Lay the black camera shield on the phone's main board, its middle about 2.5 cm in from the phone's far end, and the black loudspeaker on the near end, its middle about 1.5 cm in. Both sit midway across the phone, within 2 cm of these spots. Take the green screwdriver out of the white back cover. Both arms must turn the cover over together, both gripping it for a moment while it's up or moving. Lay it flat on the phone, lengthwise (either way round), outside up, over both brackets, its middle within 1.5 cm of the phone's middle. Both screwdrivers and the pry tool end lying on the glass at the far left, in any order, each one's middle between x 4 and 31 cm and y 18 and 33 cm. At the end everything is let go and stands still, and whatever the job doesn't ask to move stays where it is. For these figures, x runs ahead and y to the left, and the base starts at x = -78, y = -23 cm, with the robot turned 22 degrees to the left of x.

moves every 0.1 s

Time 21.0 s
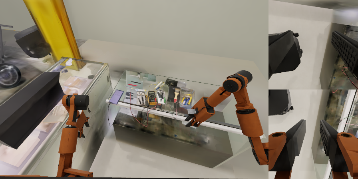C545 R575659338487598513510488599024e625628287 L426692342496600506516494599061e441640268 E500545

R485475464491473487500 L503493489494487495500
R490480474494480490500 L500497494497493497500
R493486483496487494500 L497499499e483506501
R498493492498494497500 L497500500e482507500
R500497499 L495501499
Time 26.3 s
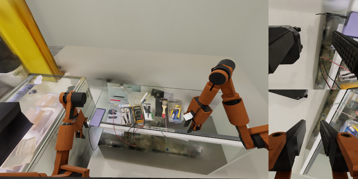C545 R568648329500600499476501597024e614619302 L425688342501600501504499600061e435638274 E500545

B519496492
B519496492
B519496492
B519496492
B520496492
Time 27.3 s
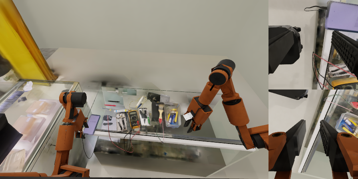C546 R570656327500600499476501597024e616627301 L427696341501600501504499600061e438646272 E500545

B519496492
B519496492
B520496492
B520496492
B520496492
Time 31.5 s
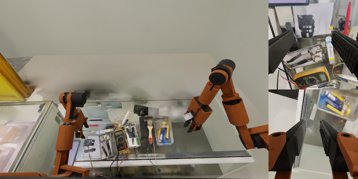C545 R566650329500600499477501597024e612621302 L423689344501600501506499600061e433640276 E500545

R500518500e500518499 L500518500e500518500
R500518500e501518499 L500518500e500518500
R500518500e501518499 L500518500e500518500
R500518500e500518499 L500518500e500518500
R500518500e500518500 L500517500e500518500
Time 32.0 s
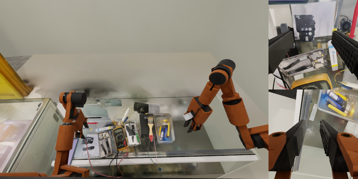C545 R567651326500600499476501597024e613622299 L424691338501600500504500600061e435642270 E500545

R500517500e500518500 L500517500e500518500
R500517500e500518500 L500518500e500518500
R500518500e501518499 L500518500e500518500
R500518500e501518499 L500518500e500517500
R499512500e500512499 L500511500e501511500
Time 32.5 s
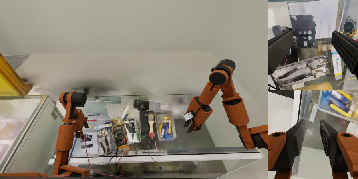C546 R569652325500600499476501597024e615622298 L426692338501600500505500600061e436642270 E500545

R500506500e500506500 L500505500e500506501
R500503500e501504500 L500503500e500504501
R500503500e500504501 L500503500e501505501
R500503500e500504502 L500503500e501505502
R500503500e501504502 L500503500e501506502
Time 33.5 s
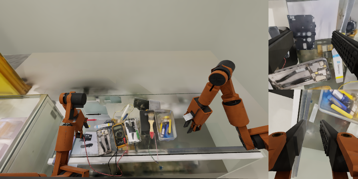C545 R566650330500600499475501597024e612621304 L423690343501600501503499600061e433640274 E500545

R500503500e500505502 L500503500e501506502
R500503500e500505503 L500503500e501507502
R500503500e501504500 L500503500e501504501
Re501502500 Le501501500
Re500501500 Le500501501
Re500501500 Le500501501
Re501501500 Le500501501
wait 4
L500501499
L500502497
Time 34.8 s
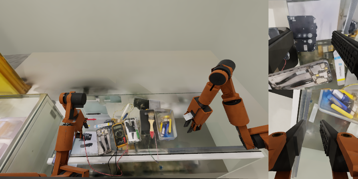C545 R567651327500600499474501597024e613622301 L423691337500600500503500600061e434642269 E500545

L500502496e484507496
L500502497e478508498
L499502497
L500502496500499501500
L500502496e483506497
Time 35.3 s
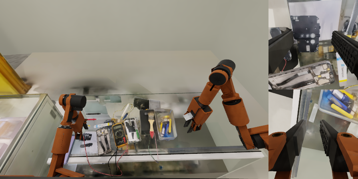C545 R567651327500600499474501597024e613622301 L423692336500600501502499600061e430644268 E500545

L500502497e476507499
L499502497
L500502496
L500503496e486504497
L500502497e482504499
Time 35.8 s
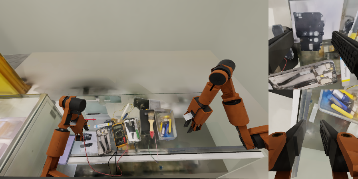C545 R567651327500600499474501597024e613622301 L424693334500600501501499600061e421646267 E500545

L499503499
L500505500
L500505500
L500503499e485502501
L500503500e482502501
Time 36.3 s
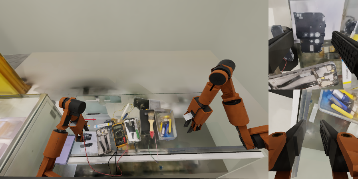C545 R567651327500600499474501597024e613622301 L424694334500600501501499600061e417647266 E500545

L498505500
L499505499
L500503499
L500503500
L501504500e489501501
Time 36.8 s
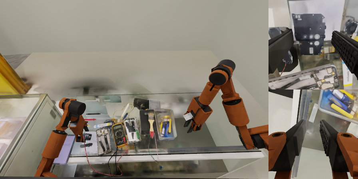C545 R567651327500600499474501597024e613622301 L424695334500600501502499600061e415647266 E500545

L501503500e487501501
L499503500
L499504500
L500503499
L500503499
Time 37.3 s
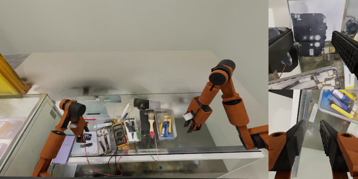C545 R567651327500600499474501597024e613622301 L424697334500600501502499600061e411647266 E500545

L500504500e492501500
L500500500
L500500500
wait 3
L500499500
L500498500500499500500
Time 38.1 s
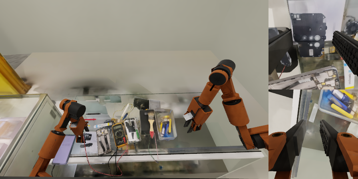C545 R567651327500600499474501597024e613622301 L424697334500600501501499600063e409647266 E500545

L500499500500499500477
L500500500500500500477
L501501502500500499485
L497503498500500500492
L499498499500500500491
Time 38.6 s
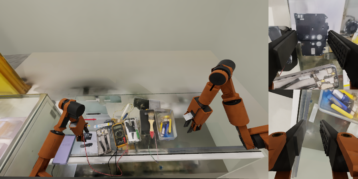C545 R567651327500600499474501597024e613622301 L424696334501600501501499600049e410647266 E500545

L500500499500500500491
hold
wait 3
L500494500
L500487500
L504472503500499500490
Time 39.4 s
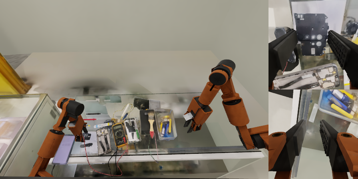C545 R567651327500600499474501597024e613622301 L423694333500600500501500600049e410647267 E500545

L507459507500497500490
L523471521500491500490
L537486532500486500490
L548495520500485500490
L552500505500484500490e528493505
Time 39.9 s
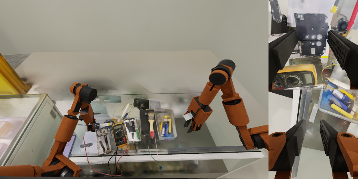C545 R567651327500600499474501597024e613622301 L441681343500600500477500597049e424640279 E500545

L537516499500490500490e507501497
L519529499501496500490
L507525499
L502517499e484504500
L500512500e480503504
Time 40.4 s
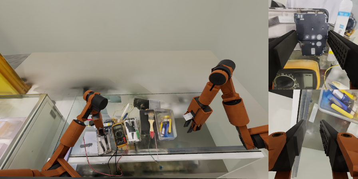C545 R567651327500600499474501597024e613622301 L449692342500600501469500595049e424641277 E500545

L498509500
L499504500
hold
hold
hold
L501500500500500500514
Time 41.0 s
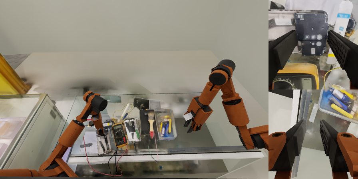C545 R567651327500600499474501597024e613622301 L449693342500600501470499595049e422641277 E500545

L500500500500500500514
L500501500500500500511
hold
hold
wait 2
L500492500
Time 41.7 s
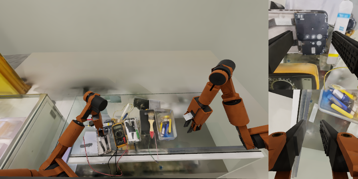C545 R567651327500600499474501597024e613622301 L449693342500600500470500595061e422641278 E500545

L500483501
L500466501
L500451500e499486524
L498445497e498484526
L493443494500502500500
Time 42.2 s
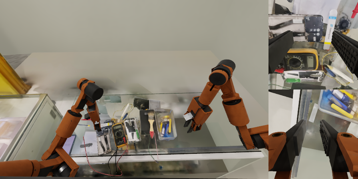C545 R567651327500600499474501597024e613622301 L447670340499600500470500595061e422636285 E500545

L480454481500504500474
L469467469500505500474
L463489463500506500482
L461507460500506500500
L472532471500504500500
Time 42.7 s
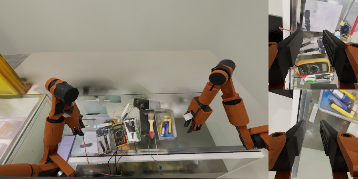C545 R567651327500600499474501597024e613622301 L431662324500600501482499598033e420640280 E500545

L488552483
L494557491e475523459
L498556496e475517466
L499540498
L499524498
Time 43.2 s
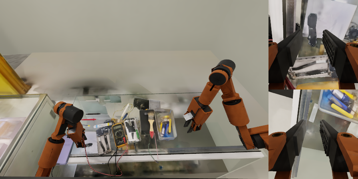C545 R567651327500600499474501597024e613622301 L429686321500600500481500598033e415649261 E500545

L500512499
L500503500
hold
hold
L500506499
L500512498
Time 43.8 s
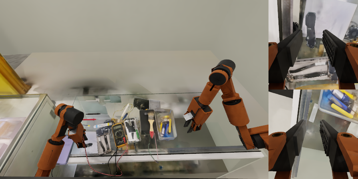C545 R567651327500600499474501597024e613622301 L429689321501600501481499598033e414650259 E500545

L500512498499499500500
L500511499
L500510499
L500509499e491502496
L500505500500500500478e492501499
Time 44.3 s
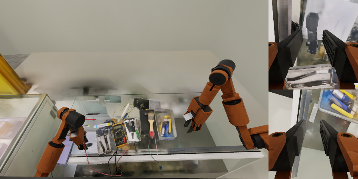C545 R567651327500600499474501597024e613622301 L429695321501600500480500598030e412651257 E500545

L500501500500500500478
L500500500500500500486
L500501500500500500492
L500501500500500500492
L500500500500500500492
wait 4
L500492500
L500482501
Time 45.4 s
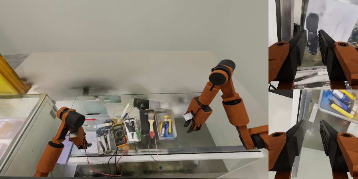C545 R567651327500600499474501597024e613622301 L428693320500600499480501598020e413650258 E500545

L504464500
L509450498
L531462493501497500490
L550477488501495500490
L556493485500495499490
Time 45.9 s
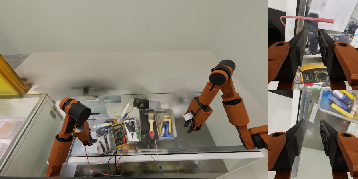C545 R567651327500600499474501597024e613622301 L444675317500600501474499597020e426647265 E500545

L557505485500495499490
L538523489e506505483
L519538495500499500490e485510483
L506534497
L501525498
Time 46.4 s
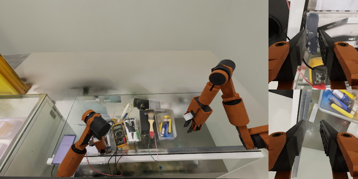C545 R567651327500600499474501597024e613622301 L458687313500600500470500595020e430649257 E500545

L500517499
L500510500
L500505500e493502501
Le494501502
hold
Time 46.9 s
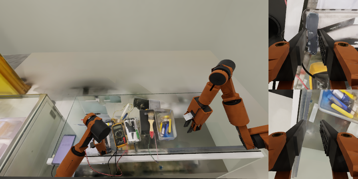C545 R567651327500600499474501597024e613622301 L458692312501600500470500595020e427650255 E500545

hold
hold
L500500500500500500514
L500500500500500500514
L500500500500500500511
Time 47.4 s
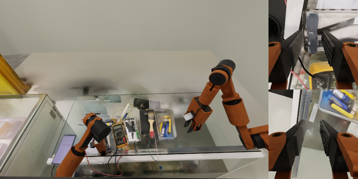C545 R567651327500600499474501597024e613622301 L458692312501600500470500595031e427650255 E500545

L500501500
L499501500
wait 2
L500492500
L500484500
L487480512500503500492
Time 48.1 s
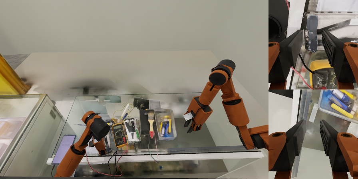C545 R567651327500600499474501597024e613622301 L457688313500600500471500596031e426649258 E500545

L475478525500507500492
L464486535501509500494
L458496540501511500500
L455500542500511501500e456489532
L456500542500511500500e457487531
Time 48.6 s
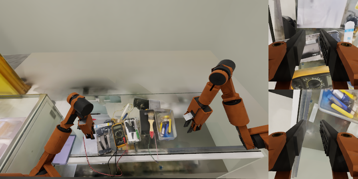C545 R567651327500600499474501597024e613622301 L440683330501600500489500599023e413644273 E500545

L455499542501511500500
L455499541501510501500
L458501539500510501500
L460503537500510500500
L476510522500505500500
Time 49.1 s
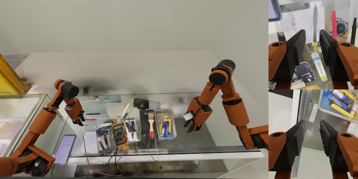C545 R567651327500600499474501597024e613622301 L416684352500600501511499599023e393635286 E500545

L492516507e499503496
L499511501e504505495
L500503500
hold
hold
L501506499
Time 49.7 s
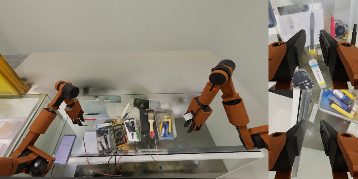C545 R567651327500600499474501597024e613622301 L414688353500600501511499599023e393635286 E500545

L503511499500501499500
L502512499
L501512500
L501511500
L500509499
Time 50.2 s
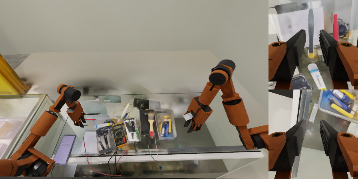C545 R567651327500600499474501597024e613622301 L415693354501600501512499599023e393637284 E500545

L499505499500501500476
L500501500500501500476
L500500500500500500488
L500501500501500500492
L500501500500500500492
